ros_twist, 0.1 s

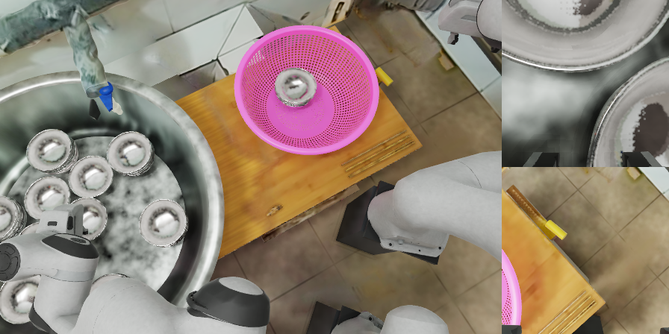R 39 -511 343, -1 -1 -100, -99 -13 1, 78. L 754 197 46, 4 -21 -98, 35 -91 21, 36. Camera 313 110 995, 11 -27 -96, -93 -37 0

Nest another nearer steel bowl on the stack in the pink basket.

right_twist: {linear: {x: 0.000, y: 0.000, z: 0.000}, angular: {x: 0.00, y: 0.00, z: 0.00}}
right_gripper: {position: 0.078}
left_twist: {linear: {x: 0.000, y: 0.000, z: 0.000}, angular: {x: 0.00, y: 0.00, z: 0.00}}
left_gripper: {position: 0.031}
